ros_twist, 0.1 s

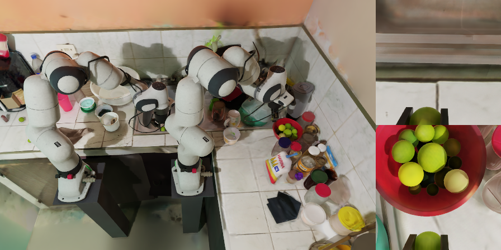R 214 -807 192, -5 -24 -97, -99 17 1, 24. L 257 -163 82, 1 1 -100, 1 -100 -1, 28. Camera -599 -267 1189, 62 -3 -78, -5 -100 0

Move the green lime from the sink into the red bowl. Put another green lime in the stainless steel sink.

right_twist: {linear: {x: -0.003, y: -0.038, z: 0.000}, angular: {x: 0.00, y: 0.00, z: 0.00}}
right_gripper: {position: 0.000}
left_twist: {linear: {x: -0.003, y: -0.003, z: -0.002}, angular: {x: 0.00, y: 0.00, z: 0.00}}
left_gripper: {position: 0.000}
